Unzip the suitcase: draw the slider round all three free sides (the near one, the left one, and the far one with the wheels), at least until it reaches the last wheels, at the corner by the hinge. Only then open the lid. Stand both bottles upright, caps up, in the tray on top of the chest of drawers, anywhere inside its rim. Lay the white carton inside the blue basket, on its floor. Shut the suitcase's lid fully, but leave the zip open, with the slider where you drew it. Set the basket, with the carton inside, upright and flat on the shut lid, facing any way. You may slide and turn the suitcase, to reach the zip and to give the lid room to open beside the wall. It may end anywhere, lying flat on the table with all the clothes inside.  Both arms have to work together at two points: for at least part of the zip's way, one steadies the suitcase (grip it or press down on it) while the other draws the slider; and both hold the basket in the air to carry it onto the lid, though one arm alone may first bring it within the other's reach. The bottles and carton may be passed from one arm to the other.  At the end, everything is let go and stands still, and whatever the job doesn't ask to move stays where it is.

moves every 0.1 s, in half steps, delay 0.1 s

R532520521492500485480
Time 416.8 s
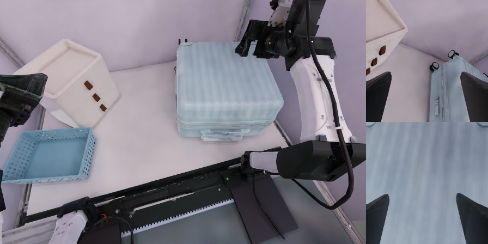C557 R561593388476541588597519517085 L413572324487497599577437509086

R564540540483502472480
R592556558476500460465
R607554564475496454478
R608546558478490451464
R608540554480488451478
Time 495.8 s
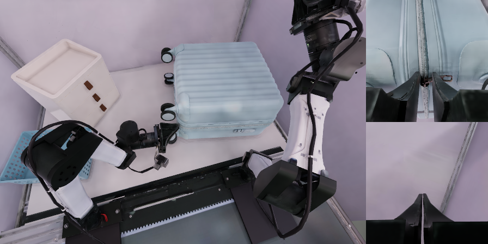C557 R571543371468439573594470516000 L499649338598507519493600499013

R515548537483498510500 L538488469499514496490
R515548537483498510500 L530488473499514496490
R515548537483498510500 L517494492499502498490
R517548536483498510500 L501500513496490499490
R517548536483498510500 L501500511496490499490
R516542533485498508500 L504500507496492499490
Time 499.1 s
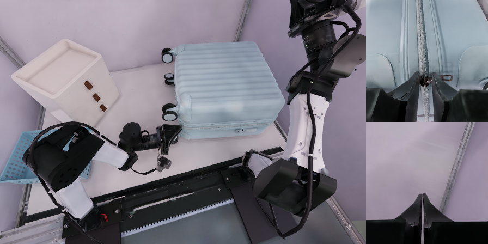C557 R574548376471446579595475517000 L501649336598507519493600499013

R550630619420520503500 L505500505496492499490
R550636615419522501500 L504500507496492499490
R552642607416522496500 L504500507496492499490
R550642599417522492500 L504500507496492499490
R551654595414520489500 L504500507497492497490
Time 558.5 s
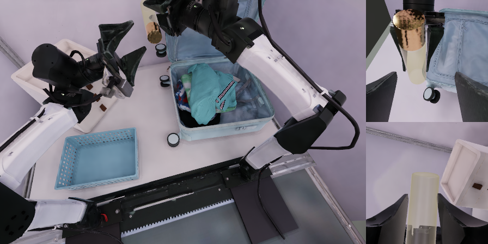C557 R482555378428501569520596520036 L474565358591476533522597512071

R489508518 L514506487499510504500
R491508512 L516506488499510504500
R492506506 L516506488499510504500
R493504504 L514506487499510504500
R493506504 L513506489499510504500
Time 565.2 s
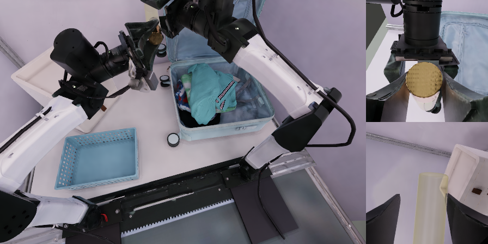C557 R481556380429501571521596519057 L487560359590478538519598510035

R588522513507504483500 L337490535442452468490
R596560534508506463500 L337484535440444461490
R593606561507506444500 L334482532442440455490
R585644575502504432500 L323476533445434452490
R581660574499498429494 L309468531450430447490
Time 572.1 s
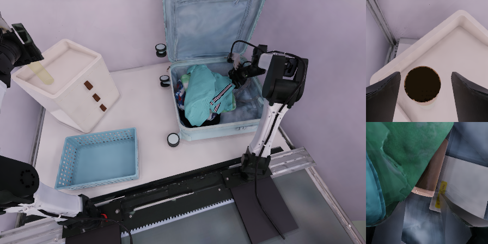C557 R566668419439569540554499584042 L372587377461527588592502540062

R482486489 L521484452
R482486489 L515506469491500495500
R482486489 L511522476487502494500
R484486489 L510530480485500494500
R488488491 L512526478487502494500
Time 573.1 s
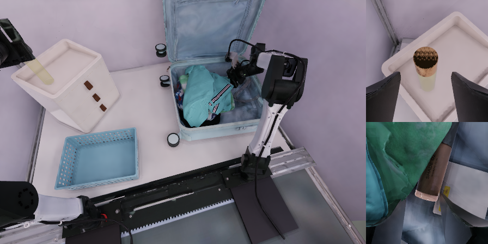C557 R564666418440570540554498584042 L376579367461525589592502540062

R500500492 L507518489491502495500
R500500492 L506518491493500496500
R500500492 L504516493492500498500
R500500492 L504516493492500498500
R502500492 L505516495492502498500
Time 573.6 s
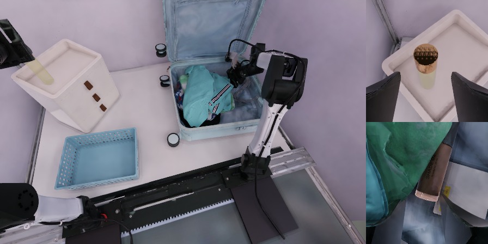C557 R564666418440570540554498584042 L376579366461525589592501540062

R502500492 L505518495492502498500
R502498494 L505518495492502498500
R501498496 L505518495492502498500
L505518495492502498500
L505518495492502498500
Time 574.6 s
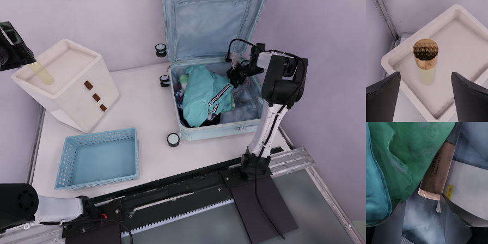C557 R564666417440570539554499584042 L377581365461528588592502540062

hold
hold
R498500501502502501507
R496498501500502500507
R489504511500506500506
R482508522500510500500
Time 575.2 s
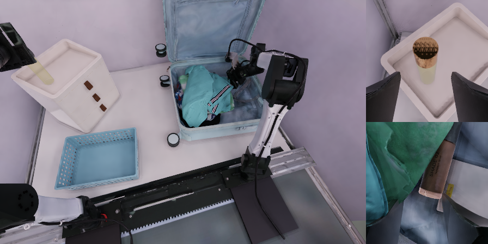C557 R564666417441570539554499584048 L377581365462529588592502540062

R477512531500512500500
R472516540502512501500
R476516535502508501500
R477520537501508502500
R477524537501508502500
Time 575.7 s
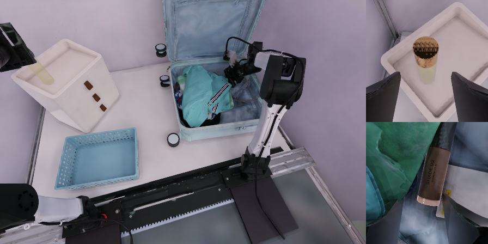C557 R562666419444571542560500580049 L377581365461529588592502540062

R477526539501508502500
R480526536501506502500
R477526537
R477528537501504502500
R477528539502506501500
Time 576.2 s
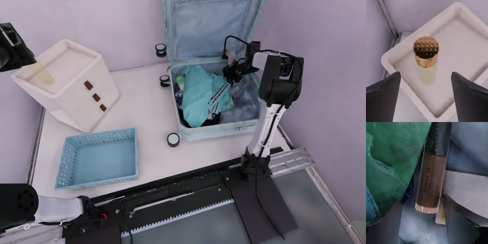C557 R561666421446571544564501577049 L377581365461529588592502540062

R476528541
R477526537
R480526534
R482524528
R484522527
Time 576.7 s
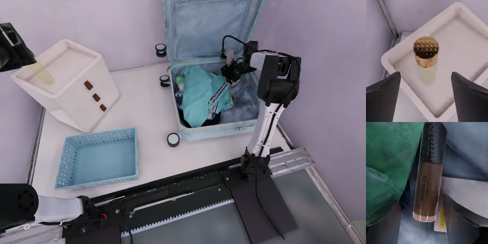C557 R559667424447572546566501575049 L377581365461529588592502540062

R485522525502498501460
R487522525502498501460
R489520526502498501461
R489520526502498501470
R487522525502498501470
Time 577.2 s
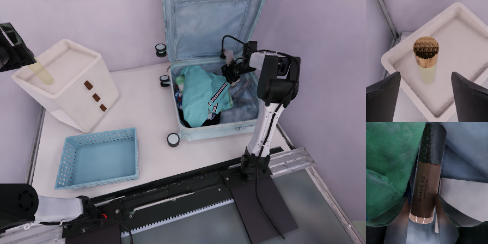C557 R559667424447572545566501575031 L377581365461529588592502540062

R487522525504498501470
R489522526
R487522524
R489522524
R489522526
R489522524
R487522525
R487522525
R489522526
R489522524
R489522526
R489522526
R489522526
R489522526
R487522525
R487520524
R489520524
R494508521
R500498516
R507486514
R511472511
R518456511
R524442513506498502490
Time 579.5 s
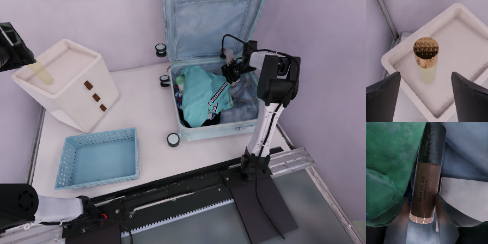C557 R559667423447573544566503575031 L377581365461529588592502540062

R529428516508498500490
R531418517508498500490
R533414515508498502490
R534410513508496502490
R526432509508496502490
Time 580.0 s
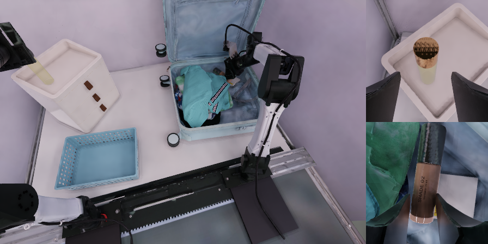C557 R562657425448573544567502575031 L377581365461529588592502540062

R517456507507496504490
R509478505505496504490
R507482506505496504490
R506482508508496502490
R507480512510496503490
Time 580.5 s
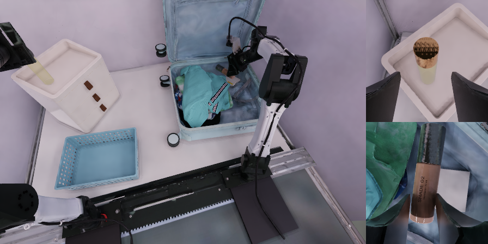C557 R564653424448574543567503574031 L377581365461529588592502540062

R508480515512496503490
R510480515512496503490
R510480515512496503490
R508480515512496503490
R507480514510496503490
R507480514510496503490
R508480515510496503490
R510480515512498503490
R510478515512498503490
R508478515512496503490
R508478515512496503490
R508480517512496503490
R508478517512496503490
R508478517512496503490
R508478517512498503490
R508478515512498503490
R508478517512498503490
R508480515512498503490
R508478515512498503490
R499434512513496506490 L541486503507510489500
R489390509516494511490 L581474506515520481500
R457358497523486521490 L622484523520530470500
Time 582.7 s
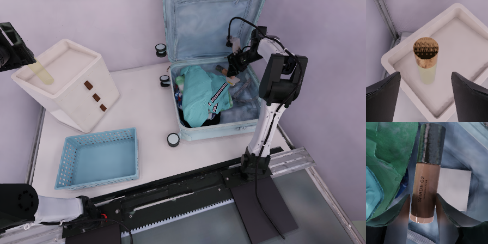C557 R564652424448574543566504575031 L378581365462528588592500539062

R428346483531480529490 L650498537527538462500
R395358461530474535490 L657520549524542457505
R370368452529470539490 L656542559519542453505
R356378459528466541490 L656544567515542452505
R353386468527464538490 L658540568515542452500
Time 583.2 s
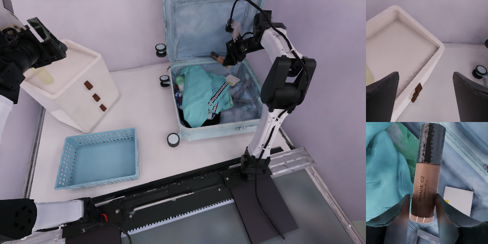C557 R551630419435561545558502582031 L405580371488521597596478517067

R356390471527464538490 L658538566515542452500
R359392470527464538490 L658546568515542452500
R361392462527460538490 L659552564511542451500
R363394455527458538490 L658548558511542451500
R366396453529456539490 L658542553511542451500
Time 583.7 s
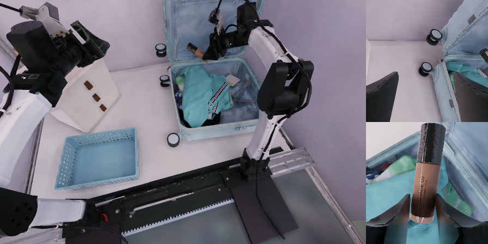C557 R524615412416543534539503592031 L435586382517511598588454490068

R367400449529456537490 L657536547513542452500
R370400446529454537490 L658538543516542450500
R372396445532454536490 L660540537516542448500
R413414460528466528490 L653536546516540450500
R454436479521478520490 L647524554515536454500
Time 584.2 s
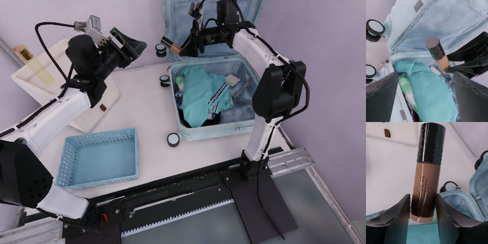C557 R499603402404524514514498599031 L465593391542496591567434466068

R489454495517490515490 L597510541511524468500
R503462505514496510490 L552486522512514478500
R505468505512498508490 L512468501512506487500
R507472504511498507490 L496460499513502491500
R507472504511498507490 L496474499508502494500
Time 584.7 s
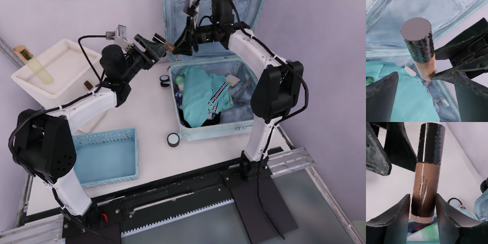C557 R495600400402519509508496600031 L482598397551486585551426457068

R507472504512498508490 L496486499505502495500
R507472506512498508490 L496492499
R507472506513498506490 L496494499
R507474504511498505490 L496496501
R507474504511498505490 L496498501
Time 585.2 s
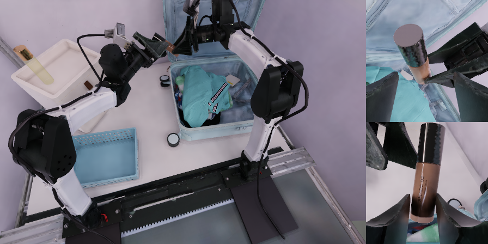C557 R495600400402519509508495600031 L482596396551483584550426455068

R507476504511498505490 L496500501
R507474504511498505490 L496500501
R507474504511498505490 L496500501
R507476504511498505490 L496500501
R507476504511498505490 L496500501
R507474504511498505490 L496502501
R507474504511498505490 L496502501
R507474504511498505490 L495504503
R507476504511498505490 L493506502
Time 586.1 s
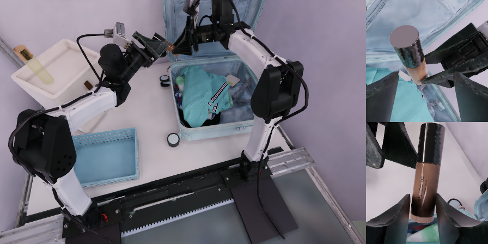C557 R495600400402519509508495600031 L482595396552482583549426453068

R507476504511498505490 L493506502
R507476504511498505490 L493506504
R507476504511500505490 L495506503
R507476506511500505490 L493506502
R505476505511500505490 L493508504
R505478504511500505490 L493508504
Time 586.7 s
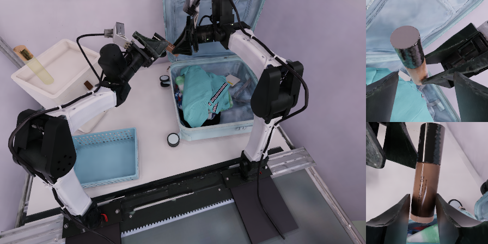C557 R494599399402518508508495600031 L482595396552482583549426453068

R505478504511500505490 L495506503
R507478504509500505490 L495508503
R507480504509500505490 L495508503
R507480504509500505490 L495508503
R507480504507500504490 L495508503
R507480504507500504490 L488510513495498495500
R508480502507500504490 L483514524493498488500
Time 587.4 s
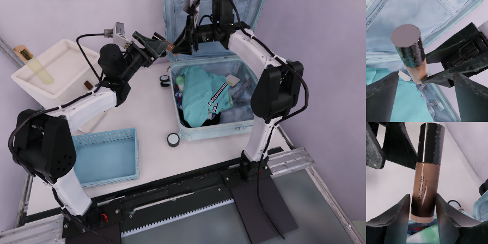C557 R494599400402518509508494600031 L482595396552481583549426453068

R508480502507500504490 L486512536492498485500
R508480502507500504490 L494512546493500486500
R506480502507500504490 L506510545494500490500
R506480502507500504490 L514504539495500495500
R506480502507500504490 L514502531
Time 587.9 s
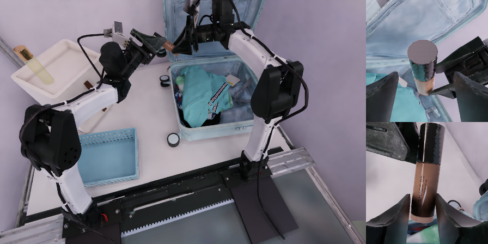C557 R494599400402518508507494600031 L480595402550480584543422455068

R506482502507500504490 L513504522
R506482502507500504490 L513514520494500500500
R506482502507500504490 L515524521491500502500
R506482502508500502490 L518528526491500504500
R506484502508500502490 L518528526489500503500
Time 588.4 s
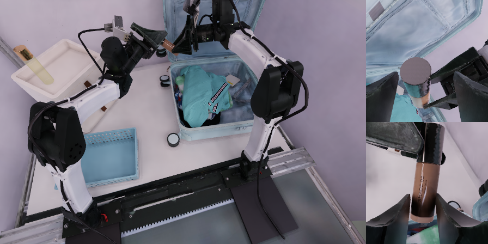C557 R494599400402517508507494600031 L481591405550476583542423453068

R506484502508500502490 L520526524489500503500
R506484502508500502490 L518526517491500502500
R506484502508500502490 L515528512491500502500
R506484502508500502490 L516530509491500502500
R506484502506500502490 L515530506491500502500
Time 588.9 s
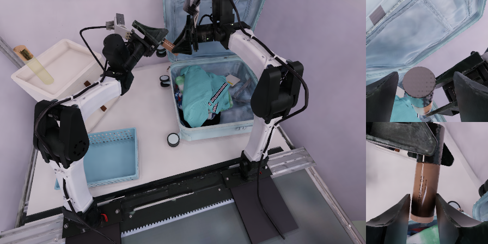C557 R494598400402517508507494600031 L482591408550477584542422453068

R506486502506500502490 L515528506491500502500
R504488501 L515528506491500502500
R501490502 L515528506491500502500
R499490502 L515528506491500502500
R499490502 L517528507491500502500
R499490502 L512526508491500502500
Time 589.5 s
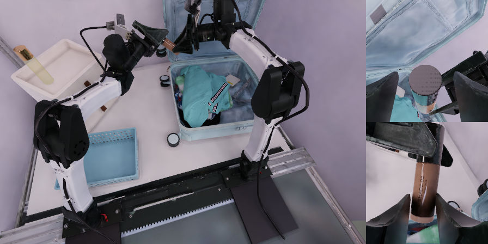C557 R495598400402517508507493599031 L482592408550477584542422454068

R499492502 L509520505493500502500
R499490502 L505508504
R499492502 L504502501
R499492502
R499492502
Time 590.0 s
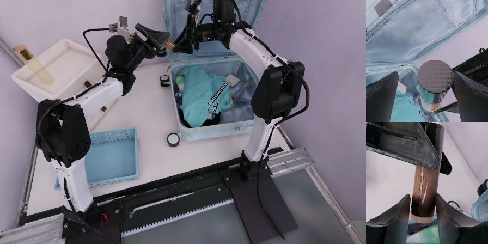C557 R495598400402517508507493599031 L483594408550480584543421456068

R499490502
R499492502
R499490502
R499492502
R499492502
R499492502
R499492502
R499492502
